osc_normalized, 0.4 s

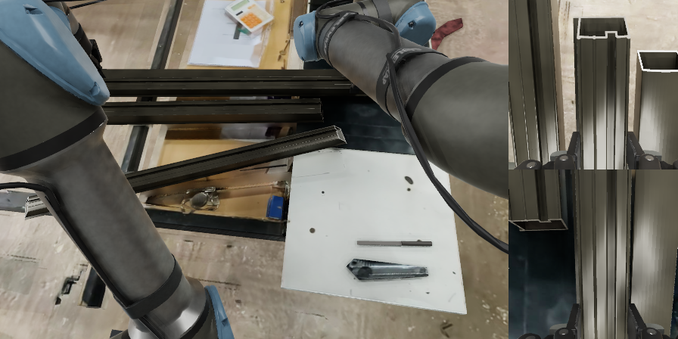R 695 -129 53, 0 -1 -100, 100 7 0, 41. L 643 523 52, 1 0 -100, 100 8 1, 41. Camera 75 -2 751, 45 11 -89, 12 -99 -6

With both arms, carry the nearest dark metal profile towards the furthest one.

[-0.023, -0.004, -0.089, 0.000, 0.000, 0.000, 0.41, -0.003, -0.002, -0.108, 0.000, 0.000, 0.000, 0.40]
